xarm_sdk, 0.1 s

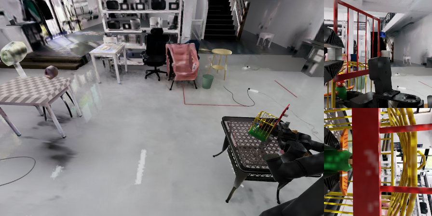R 564 10 100, 91 41 -9, 41 -91 -1, 35. L 416 42 244, 81 -58 0, 0 0 -100, 22. Camera -163 1197 1055, 77 -23 -59, -29 -96 0
right.set_servo_cartesian([564.3, 10.5, 99.8, -174.6, -85.0, 19.0])
right.set_gripper_position(318)
left.set_servo_cartesian([415.8, 41.9, 243.8, -90.0, -0.1, -125.6])
left.set_gripper_position(197)

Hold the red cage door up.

right.set_servo_cartesian([572.6, 14.9, 101.0, -181.8, -85.0, 26.5])
right.set_gripper_position(0)
left.set_servo_cartesian([415.8, 41.9, 243.7, -90.0, -0.1, -125.6])
left.set_gripper_position(0)
